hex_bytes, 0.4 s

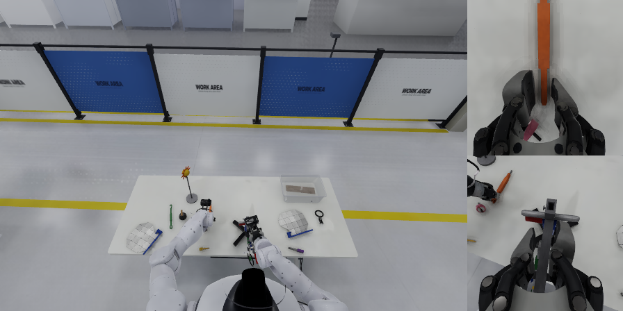R 96 1119 560, -29 48 83, 95 0 33, 28. L -156 1307 701, 1 87 49, 100 -1 -1, 22. Camera 1323, 0 71 70, 100 0 0

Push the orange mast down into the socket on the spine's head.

800800800800800800C647FB8038057F57F7812FFF
